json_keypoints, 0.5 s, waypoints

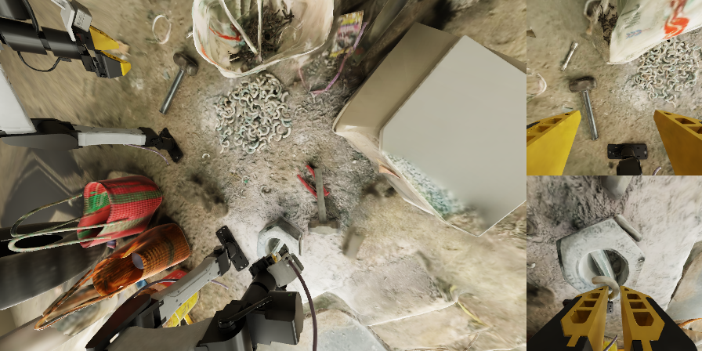R 225 -415 127, -1 1 -100, 3 -100 -1, 14. L 275 356 304, 49 1 -87, -1 -100 -1, 94. Camera 502 -281 573, -30 22 -93, 73 -58 -37
{"right": {"points": [226.3, -415.5, 247.2, 225.0, -397.9, 127.3, 226.0, -431.6, 127.1]}, "left": {"points": [216.3, 355.2, 409.4, 274.2, 299.2, 303.8, 274.8, 413.2, 305.2]}}

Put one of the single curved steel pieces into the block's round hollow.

{"right": {"points": [225.6, -416.8, 232.2, 225.1, -401.6, 112.3, 224.3, -430.1, 112.1]}, "left": {"points": [216.3, 355.2, 409.5, 274.3, 299.2, 304.0, 275.0, 413.2, 305.4]}}
